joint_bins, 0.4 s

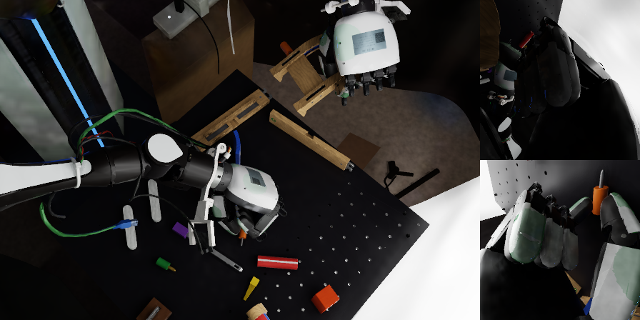R joints -27 -90 68 -94 -28 -3, 472 -2 10, 1 0 -100, -75 -66 -1, 10, tips 39 89 67, 39 54 72, 24 75 5, 40 72 -8, 55 70 -20. L joints 1 -37 65 -29 30 99, 443 258 174, -24 -32 -92, 87 -50 -5, 14, tips 17 -92 80, 18 -50 80, 14 -73 18, 31 -73 7, 48 -74 -3. Camera 647 -201 913, -28 30 -91, 73 68 0

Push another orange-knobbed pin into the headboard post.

146 142 112 141 136 123 2 128 128 128 128 128 128 128 128 128 128 128 128 128 128 128 134 121 135 112 130 131 0 128 128 128 128 128 128 128 128 128 128 128 128 128 128 128
